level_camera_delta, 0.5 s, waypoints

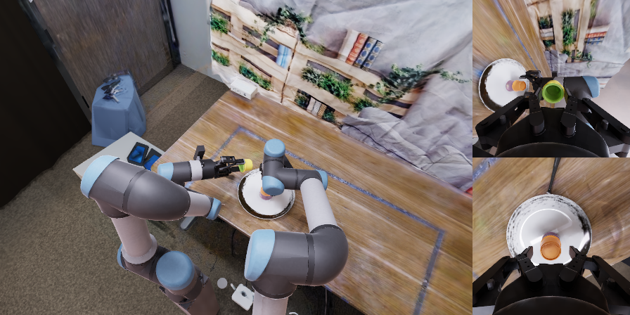R 139 1178 634, 0 100 0, 40 0 -92, 80. L 8 993 625, 92 26 28, 28 -96 -3, 49. Camera 1262, 0 83 55, 100 0 0

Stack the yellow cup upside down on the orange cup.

R494457502489500537501 L500500500500500500491
